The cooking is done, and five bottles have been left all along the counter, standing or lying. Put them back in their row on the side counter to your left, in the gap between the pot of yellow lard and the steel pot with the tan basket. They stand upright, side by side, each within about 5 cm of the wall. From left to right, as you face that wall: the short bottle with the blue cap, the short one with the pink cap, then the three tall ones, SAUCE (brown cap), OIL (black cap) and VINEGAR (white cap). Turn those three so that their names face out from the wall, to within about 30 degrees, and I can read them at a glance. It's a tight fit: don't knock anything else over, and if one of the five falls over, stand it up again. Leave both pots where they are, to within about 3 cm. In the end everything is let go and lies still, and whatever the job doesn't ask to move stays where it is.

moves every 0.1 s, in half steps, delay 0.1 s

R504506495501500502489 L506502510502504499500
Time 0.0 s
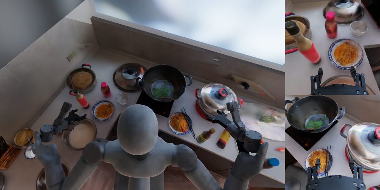C559 R605705342475558577595498532071e598714229 L393738357534559573590503456071e395724240

R510510489501502506489 L513504520503506501500
R522520479507508507493 L529508546507512500500
R530526469513512506500e438504449 L541510566509516499500
R527532441512510500500e409490430 L552512588511514495500
R521542414503508493500 L559510602513510494500
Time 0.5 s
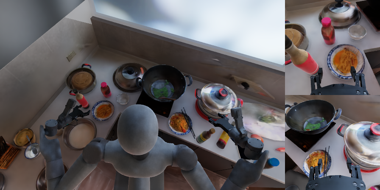C559 R609709335477551583596498528061e588715222 L401740371541554574585505448071e390726248

R513544400497502495500 L557510606514504492500e461512574
R506542397493496500500 L552508606515498490500e469514571
R507534418492498503500e439448463 L544510600514488489500
R507526439493498504500e454426468 L542506597515484486500
R505520459493498504500 L532504581512484485500
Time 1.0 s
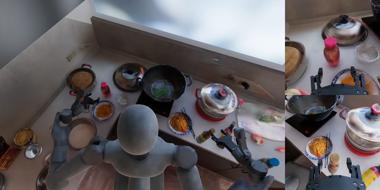C559 R611718313476554580595498530061e570709211 L412743398540539583589504455071e383731264

R504514472493500504500 L526504568511484488500
R500506488 L517502546509488492500
R500504496 L513502528505494492500
L504500514502498496500
L500500504
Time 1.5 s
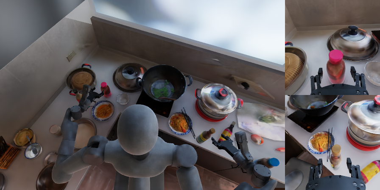C559 R611720310475556579595501530061e567702209 L416744408535531588593500464071e385737273

L500498500
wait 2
R501508509 L505502508
R501516521 L510504515
R495528541 L514510534
R488540557 L521514548
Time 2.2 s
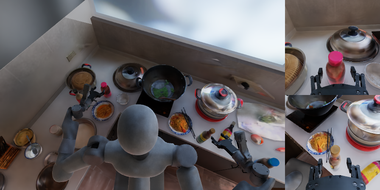C559 R612723314475556579596500529061e568703210 L418745412535531588593500463071e384738277

R484536550e525538513 L523514552
R484526538e520536513 L521514553
R490514530 L515512543
R493510519 L513508532
R496506509500498500460 L508504521
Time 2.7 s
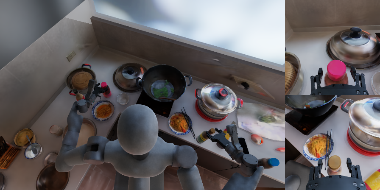C559 R609730323475556579595501530061e572708212 L422749423535531588593500463071e385740287

R499502503500498500460 L504502514
R501500502500500500460 L500502507500498500460
R500500500501500497469 L501504502500498500460
R500500500501500497469 L500502500500500500460
R501500502500500500469 L502502499500500500460
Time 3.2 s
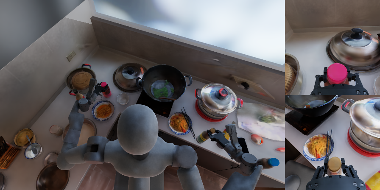C559 R608730323474556579595500531032e573709212 L423749425534531589593500464046e385741289

R501496502 L500502500500500500460
R500490500 L500502500500500500460
R500478500 L500492500
R498468501 L500484500
R498458501 L500464500
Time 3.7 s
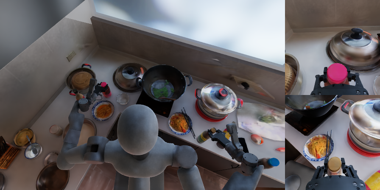C559 R609727323474556579595501530032e574708212 L423749424535532588593499464046e385740290

R500450500 L499442503
R500460500e512500504 L498438504
R500472500e509504504 L499448503
R499484503 L499468503
R499492503 L499480503
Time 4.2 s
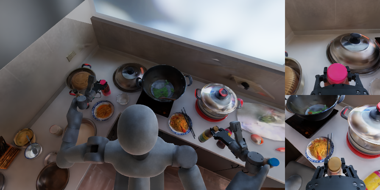C559 R609719323475556579595501530032e576707213 L423739424535532588593499464046e384739291

R498496501 L498490501
R498496501 L498490501
R498496501 L498492501
R498496501 L498494501
L498496501
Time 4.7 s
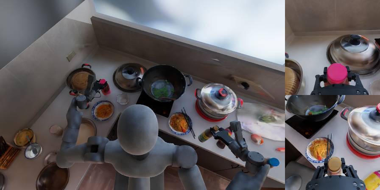C559 R609719323474556579595501531032e576707213 L423739424534532588593500464046e384739292

hold
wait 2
R493490504 L491488501500498500490
R489480509500496500490 L482480502500494500490
R480468517499492498490 L461460501501488502490
R472460522499488498490 L445446499500484500490
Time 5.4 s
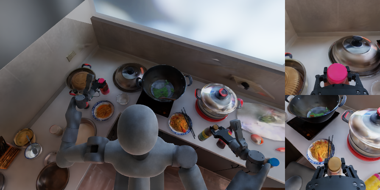C559 R607715325472556578594501533032e580706215 L419734425530532590595500468046e384738292

R453446539499482498490 L418428497502478499490
R437438551500478500490 L401422496503474501490
R419448563501474497490e581496551 L384426495501472502490
R410460568501474497490e585500565 L379434491500472500490
R398474571502472499490 L370450485502472499490
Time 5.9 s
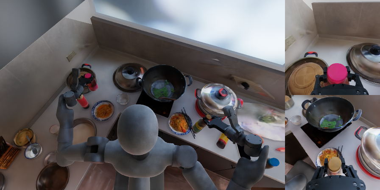C559 R589701338458556571586501550032e596703225 L393717423509532594600500490046e382735292

R396488567501472497490 L370460480503476501490
R391500559499470498490 L371480467498478501490e480472468
R385504553500470500490 L372490457498480501490e482474460
R383500543500470500490 L382508444498482501490
R379496533499468498490 L389522432497484499490
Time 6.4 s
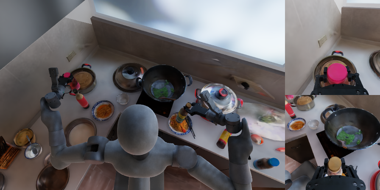C559 R560699353441555559571501571032e613700246 L361710414491530595600501509046e380732285

R381492525499470498490 L396540424497484499490
R380490519499470498490 L395550419497482499490
R381490513501472497490 L399564422498482497490
R381490510502474499490 L398570424499482498490e521510442
R381498510502476499490 L400576426497482499490e519508448
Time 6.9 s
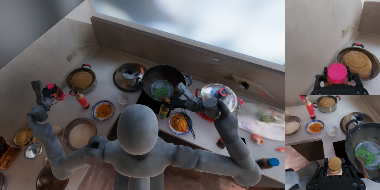C559 R529696358428556542551501586032e621692273 L335721395478529593597500524046e384736273

R383504512500478500490 L398580427497480499490
R391524518500488500490 L401580432499480498490
R400538525500494500490 L405582434496480498490
R415560527499500498490e477468580 L424572446496484498490
R425570531499506498490e475470573 L440560457499488498490
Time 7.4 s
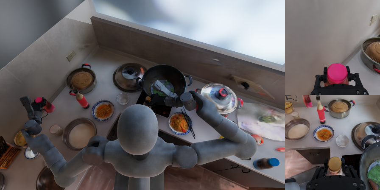C559 R502703363425555535543501590032e619685299 L310739379462530587592500540046e387738265

R441582534499512498490 L461548472499492498490
R447586536498514501490 L477544482
R461584529497514499490 L490534492
R471572521499510498490e475488544 L494530494
R481554512500506500490e481482526 L501522497
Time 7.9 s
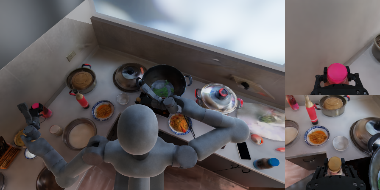C559 R490723372429556543553501585032e613682313 L304747375459531586590500543046e389739265

R492538510 L502516499
R498524508 L502510499500498500525
R500522504 L502506499500498500525
R500514504 L503504501498500501522
R499510503e495484503 L502510499497500499506
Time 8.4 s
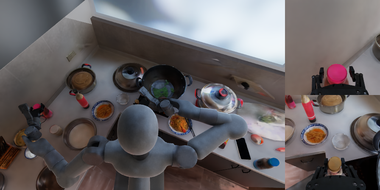C559 R489730373430556544554501584032e611681317 L304748375459530586590500544069e389739265

R500504504502502499529e496480500 L501510497
R502500503502502499529 L499508498
R501502502500502500525 L499506498
R502506499500500500507 L500504500
R502504499
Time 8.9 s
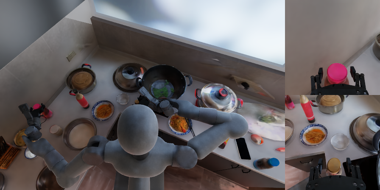C559 R489729373430556545555500584060e610679317 L304749375459531586590500544069e389739265

R502504499
R503504501
R503504501
hold
hold
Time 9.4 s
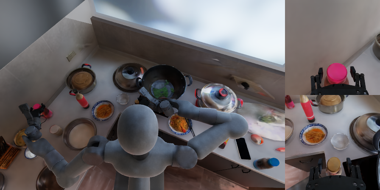C559 R489730373430556545555500584060e611679316 L304749375459531586590500544069e389739264

hold
R507492496 L504496491
R514482492 L508490483
R532466487498502501500 L518474468500502500500
R547452485498504504500 L526462455
R572446498490508511488 L542444450494514506490
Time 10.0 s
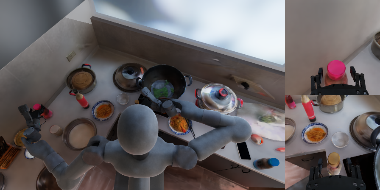C559 R495725370430556545555503583060e615680308 L307745369459532586590500543069e390737259

R590448508483512515488 L556434451489524509490
R609452527480518522492 L565432469487534513493
R616456534478520525500 L571440486485540514500
R626464535476524526500 L577448506489544512500
R628470531478524528500 L583456519493548507500
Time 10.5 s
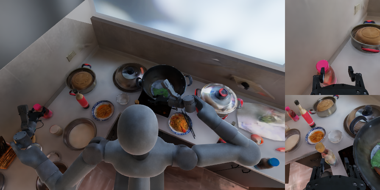C559 R521715374426551543562530572048e622688284 L326730363485538591599512511060e388728251

R631480522479528527500 L588470532494548501500
R633488513481532526500 L591476540496548498500
R631498498483532522500 L597480546500550493500
R630506489487534520500 L596486548501550490500
R626512478491536515500 L595490547503550489500
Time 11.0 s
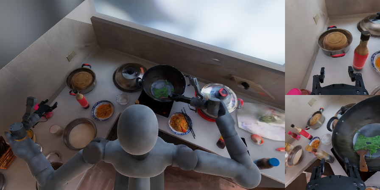C559 R554713375428543555569554548048e619698262 L351724373528540587594508466060e380718257

R624520468493536511500 L594488545505550485500
R617526457495536508500 L576492535505542485500e468458551
R613530451496538505500 L560494528504534488500e474456545
R609536444497538502500e436518405 L538504516499522494500
R608540439496538498500e432510413 L524502508500514496500
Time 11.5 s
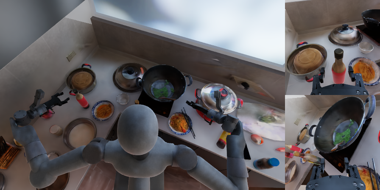C559 R584720364447541574577561521048e608707238 L369722382560532573577501436060e373710268

R607544438494536494500 L511498503501506497500
R608546439494536494500 L504498502
R611550440491536494500 L503496501e497484499
R614552441489536490500 L503496501e496480498
R616554448486536490500
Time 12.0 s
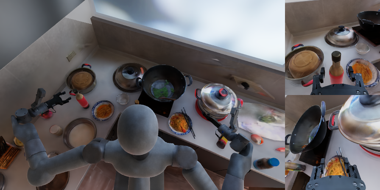C559 R612733349476550583583555491048e594709224 L370722382562531572576500435060e372708269

R619556452484534489500
R619560461479530489500
R621560467476530492500
R618560481474524493500
R615560492471522495500e557494547 Le497482499
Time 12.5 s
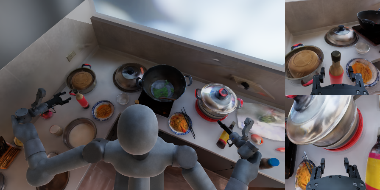C559 R644748339504566575580543459048e596707225 L370722382562531572576500434060e372706269

R611558504467518497500e569492565 Le497480499
R605548517470514497500 L498504501
R598544524471512499500
R588542528471508502500
R565530525476506503500
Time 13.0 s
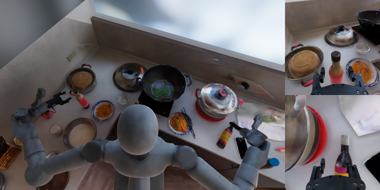C559 R670762342514584553574527438048e611702242 L370722382562532571575500434060e372705269

R548522520483504503500
R536518513488502503500
R529514513488502500500
R514506508493500500500
R502502503
